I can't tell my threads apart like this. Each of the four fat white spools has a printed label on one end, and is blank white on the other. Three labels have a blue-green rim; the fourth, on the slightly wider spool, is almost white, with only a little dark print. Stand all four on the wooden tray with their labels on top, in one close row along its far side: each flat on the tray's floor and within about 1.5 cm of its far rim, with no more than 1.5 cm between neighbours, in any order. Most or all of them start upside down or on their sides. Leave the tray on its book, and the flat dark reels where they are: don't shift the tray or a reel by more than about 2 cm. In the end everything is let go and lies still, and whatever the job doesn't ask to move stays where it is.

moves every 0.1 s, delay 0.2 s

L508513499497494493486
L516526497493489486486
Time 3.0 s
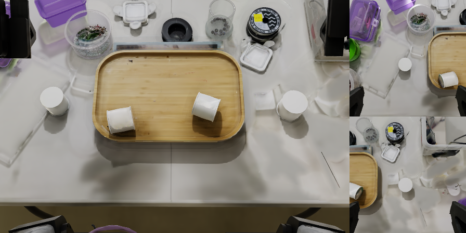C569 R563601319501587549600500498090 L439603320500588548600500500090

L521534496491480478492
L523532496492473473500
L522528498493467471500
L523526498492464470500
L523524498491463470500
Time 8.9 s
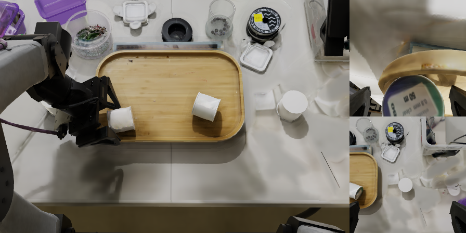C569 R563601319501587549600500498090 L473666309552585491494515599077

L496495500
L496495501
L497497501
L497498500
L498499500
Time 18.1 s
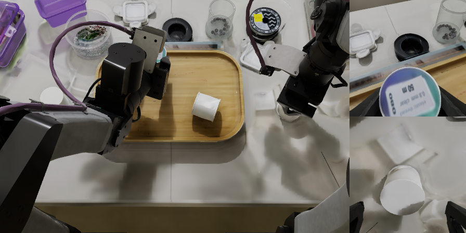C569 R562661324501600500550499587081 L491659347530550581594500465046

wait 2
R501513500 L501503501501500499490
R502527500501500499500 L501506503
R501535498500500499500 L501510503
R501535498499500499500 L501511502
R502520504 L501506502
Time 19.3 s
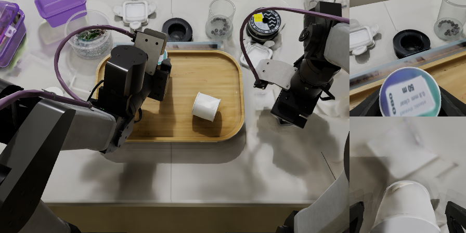C569 R562673323500600499550501587081 L491662347530550581594500465046

hold
hold
hold
hold
hold
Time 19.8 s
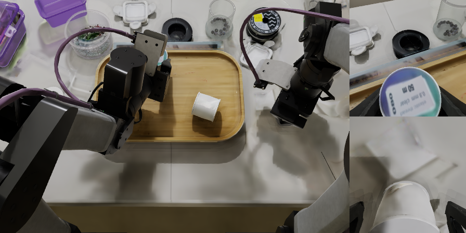C569 R562674323500600499550501587081 L491662347531549582594500465047

hold
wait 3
R501499500500500500460 L500500499499500501540
R501499500501500500460 L500501499499500501540
R500499500501500500477 L500501500499500501529
R500499500500500500488
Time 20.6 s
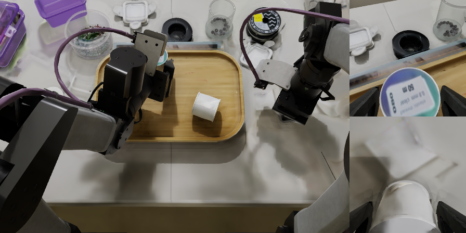C569 R562674323501600499550501586053 L491662347531549582594500465084

R500499501500499500488
R500499501500499500488
hold
L500498501
L500497501
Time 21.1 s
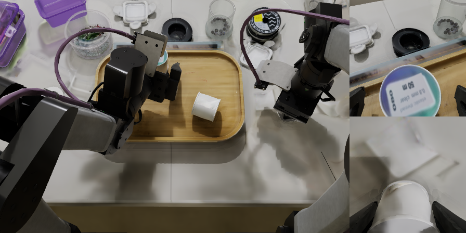C569 R562674323501600499550500586053 L491663347530550581594500465088

L501496502
L498489495500499500500
L494481487498499501500
R497483505506501500490 L497466484500500491500
R495468509512503501490 L500458483502501481500
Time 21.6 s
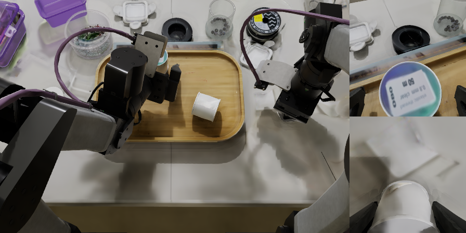C569 R562673323501600499550500587053 L491659346530550581594500465088

R487459512523507505490 L503473483497502473500
R479460512531511510490 L503487484491503468500
R473470508534513516490 L504493487488504466500
R470477511535513520490 L506489488488505464500
R468476518536512524490 L509481489490507463500
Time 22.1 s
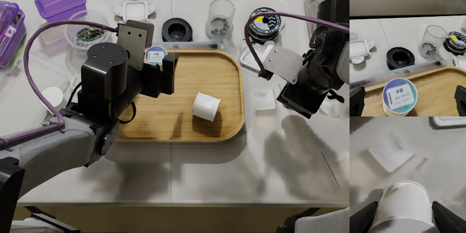C569 R558659323497596529559478578053 L491649342545541579589470466088

R467471523538510527490 L511476489490508462500
R464466525538507530490 L512475488489510462500
R461461525538504533490 L512475488488511463500
R457456524536499536490 L512476487486513465500
R455452522535495537490 L512478487484515466500
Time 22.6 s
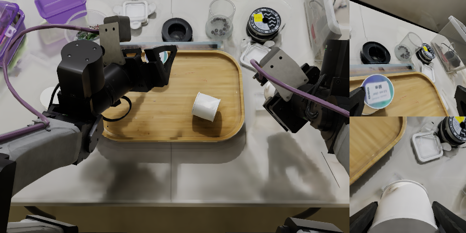C569 R548652324477572565575470559053 L493641340564528571565431468088

R451447520531490539490 L512480487482517468500
R449443517528485540490 L512478488482519469500
R447440514524479540490 L513474489482521472500
R446441510520474539490 L513473489482523474500
R445444505516470534490 L514475488481526477500
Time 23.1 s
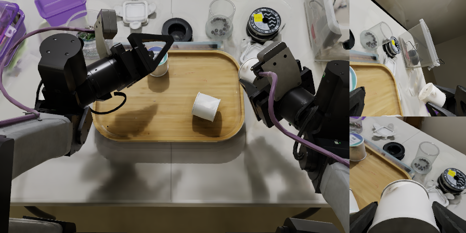C569 R533640330446535577579490560053 L496635337583515554530407480088

R445445502515467530490 L513478487480527479500
R452448501515471521490 L514480486482528484500
R459449503516475514490 L515479486484529487500
R473458499515484508490 L519480488490522492500
R484472497511490505490 L523483490494515495500
